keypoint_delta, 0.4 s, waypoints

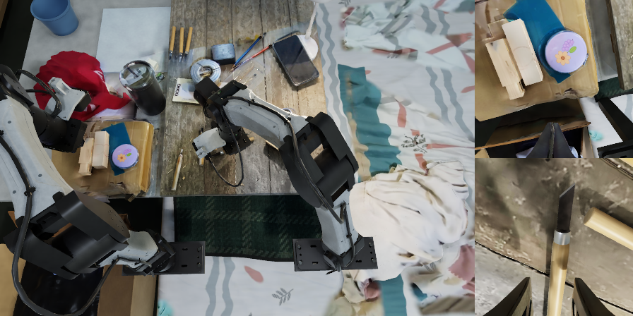R -24 790 309, -1 100 -3, -49 2 87, 29. L -359 620 254, 5 99 15, 97 -1 -24, 0. Camera 824, -1 95 33, 100 1 0

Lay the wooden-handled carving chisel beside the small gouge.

R513490504498503506500499517 L500500500500500500500500500
